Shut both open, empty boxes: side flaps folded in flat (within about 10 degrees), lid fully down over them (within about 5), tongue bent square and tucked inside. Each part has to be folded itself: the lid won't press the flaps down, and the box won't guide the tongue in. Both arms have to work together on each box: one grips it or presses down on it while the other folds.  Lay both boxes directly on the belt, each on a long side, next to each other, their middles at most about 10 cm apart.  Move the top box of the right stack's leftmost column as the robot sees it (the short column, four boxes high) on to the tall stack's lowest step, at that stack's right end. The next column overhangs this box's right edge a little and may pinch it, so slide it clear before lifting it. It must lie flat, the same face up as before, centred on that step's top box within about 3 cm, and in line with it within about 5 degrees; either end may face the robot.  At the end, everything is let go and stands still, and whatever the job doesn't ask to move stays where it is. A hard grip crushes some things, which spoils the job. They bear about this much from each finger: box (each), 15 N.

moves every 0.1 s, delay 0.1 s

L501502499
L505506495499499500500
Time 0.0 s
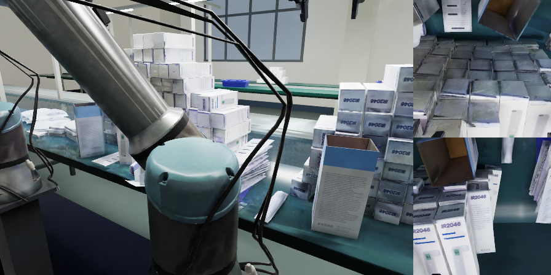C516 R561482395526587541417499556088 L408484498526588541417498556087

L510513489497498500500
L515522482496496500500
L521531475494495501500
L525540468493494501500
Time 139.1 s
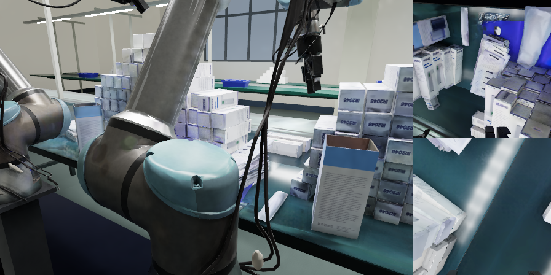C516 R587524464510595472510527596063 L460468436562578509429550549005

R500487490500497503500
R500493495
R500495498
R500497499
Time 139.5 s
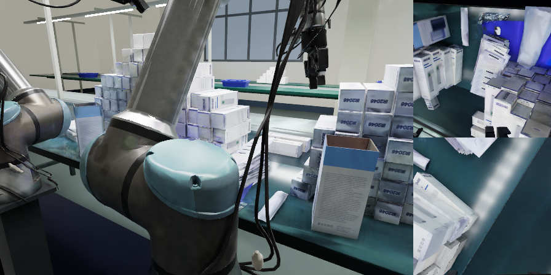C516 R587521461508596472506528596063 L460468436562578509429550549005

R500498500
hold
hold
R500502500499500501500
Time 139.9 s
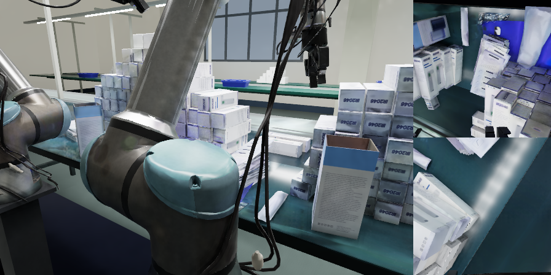C516 R587520460507596472505528596063 L460468436562578509429550549005

R500505498497497503500
R501510494495492506500
R502517490492486511500
R503523485489481516500
R503527481487476521500
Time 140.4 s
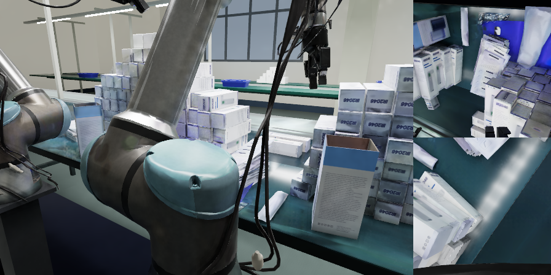C516 R587521459505595469499531595063 L460468436562578509429550549005

R503531477485472526500
R503532474485469530500
R502533472485467534500
R502532470486466537500
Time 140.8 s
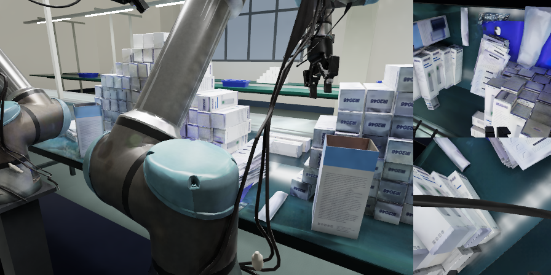C516 R588528454494591459471538588063 L460468436562578509429550549005

R501531469487466540500
R501528469489467541500
R500525470490469541500
R500522472492472540500
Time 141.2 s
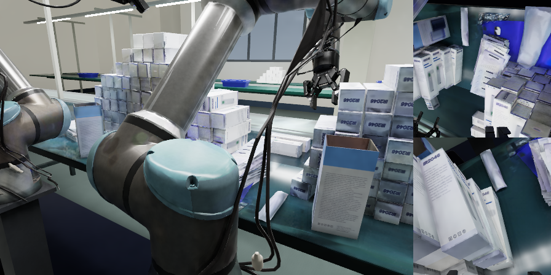C516 R588535447480581445437532571063 L460468436562578509429550549005

R499519475494476538500
R499516478496480534500
R500513482497484528500
R500510487498489521500
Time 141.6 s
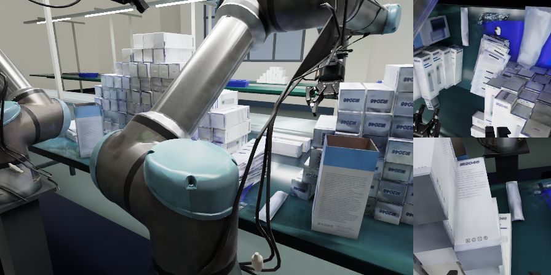C516 R587539441469570436416512554063 L460468436562578509429550549005

R500507491499493513500
R500505495499496508500
R500503497499498504500
R500503499
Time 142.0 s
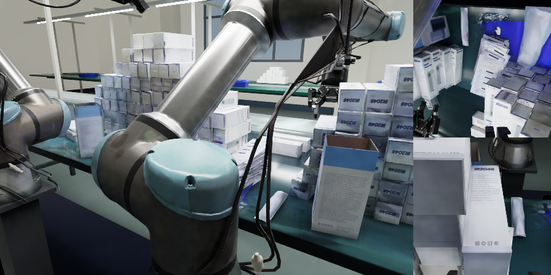C516 R587541438465565433412501547063 L460468436562578509429550549005

R500502499
R500502500
hold
hold
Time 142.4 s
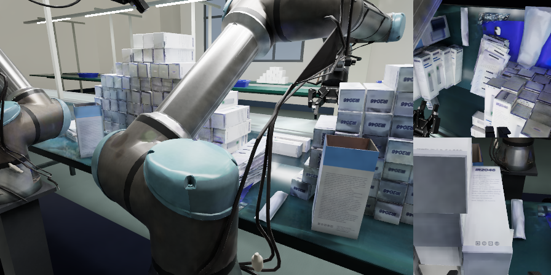C516 R587541438464564432412500547063 L460468436562578509429550549005

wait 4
R499502497
R498504495
R497505493
R497504492
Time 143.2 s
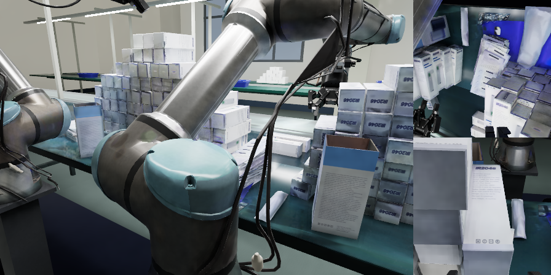C516 R587542438464564432412500547063 L460468436562578509429550549005

R497504491
R497504491501501500500
R497504492
R497504493
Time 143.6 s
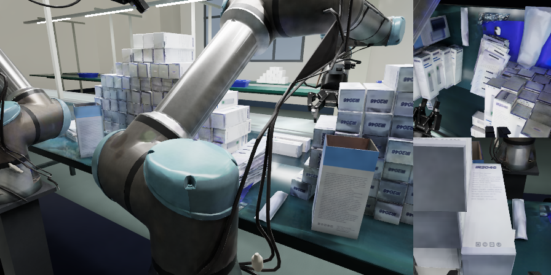C516 R586543436464564432412500547063 L460468436562578509429550549005

R497503494
R498503494
R498502495
R498502495
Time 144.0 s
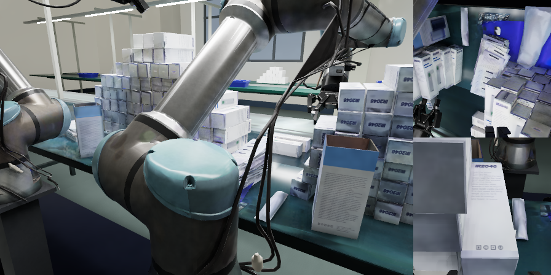C516 R586545434464564433412500547063 L460468436562578509429550549005

R498501496
R498501496
R499501496
R499501496
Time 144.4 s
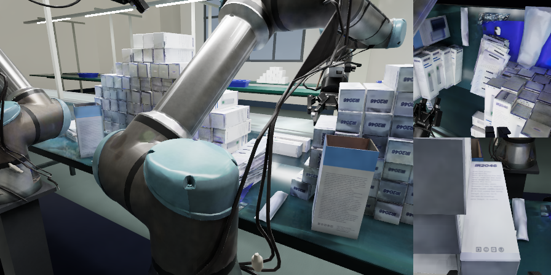C516 R585545434464564433412500547063 L460468436562578509429550549005

R499501496500501500500
R499501496
R499501496
R499501496
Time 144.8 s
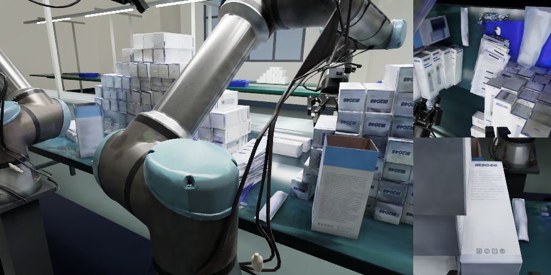C516 R585546433463564433412500548063 L460468436562578509429550549005

R499501496
R499501496
R499500497
R499499498
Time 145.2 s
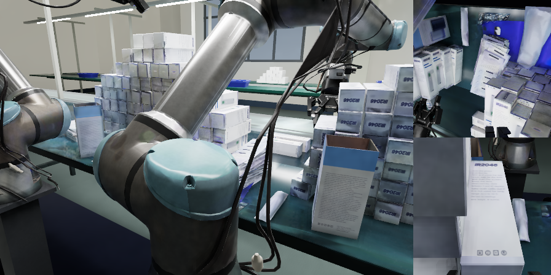C516 R585547432463564433412500548063 L460468436562578509429550549005

hold
hold
hold
hold
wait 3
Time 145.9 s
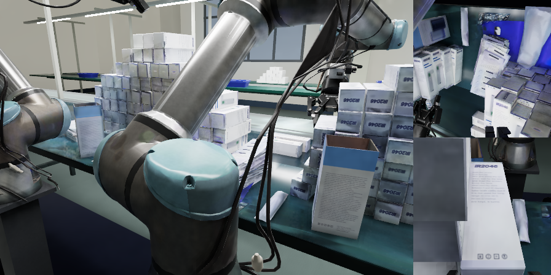C516 R584546432463564433412500548063 L460468436562578509429550549005

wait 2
R498501501
R497501502
R496501503
R495501503
R494501504
R494501503
R494501503
R495500503
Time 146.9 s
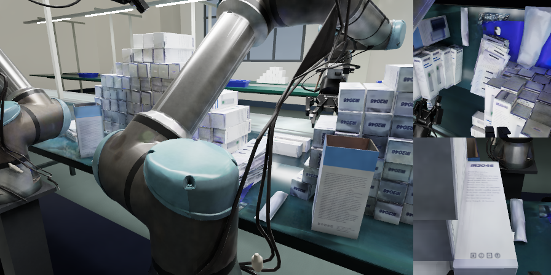C516 R583546432463564433412500548063 L460468436562578509429550549005

R494500503500498500500
R494500503
R493500503500496500500
R493500503500496500500
R492500503500496500500
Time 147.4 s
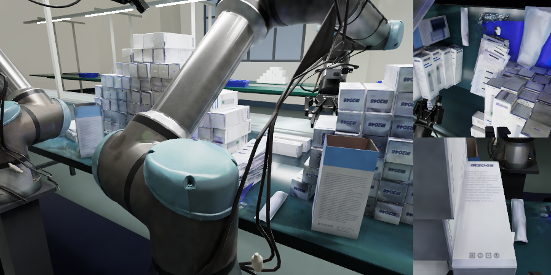C516 R583547432464564432412500547063 L460468436562578509429550549005

R492501504500495500500
R495501502500494500500
R496501501500493500500
R496501501500493500500
